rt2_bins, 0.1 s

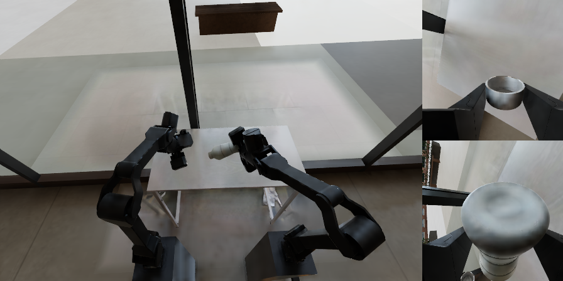R 376 -89 218, 78 24 -57, -45 -41 -79, 55. L 399 175 172, 41 -7 -91, -88 -28 -38, 34. Camera -95 23 845, 63 0 -78, -4 -100 -3

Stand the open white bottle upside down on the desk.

0 129 124 127 120 125 133 124 128 128 125 123 124 135 184
